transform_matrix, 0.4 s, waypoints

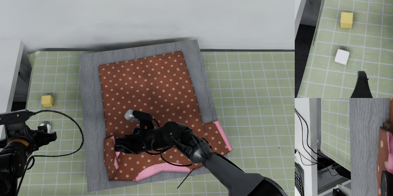R 268 116 154, -5 75 -66, 10 -65 -75, 12. L 294 351 235, 59 10 -80, 17 -99 0, 44. Camera 91 23 1005, 38 1 -93, 3 -100 0
right matrix: 0.994 0.097 -0.046 0.268 0.099 -0.654 0.750 0.116 0.043 -0.750 -0.660 0.154; gripper: 0.012
left matrix: 0.790 0.167 0.590 0.294 0.137 -0.986 0.097 0.351 0.598 0.005 -0.801 0.235; gripper: 0.044

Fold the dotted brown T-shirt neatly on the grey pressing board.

right matrix: 0.993 0.102 -0.052 0.265 0.106 -0.649 0.753 0.115 0.043 -0.754 -0.656 0.159; gripper: 0.000
left matrix: 0.790 0.168 0.590 0.294 0.138 -0.986 0.095 0.351 0.598 0.006 -0.802 0.235
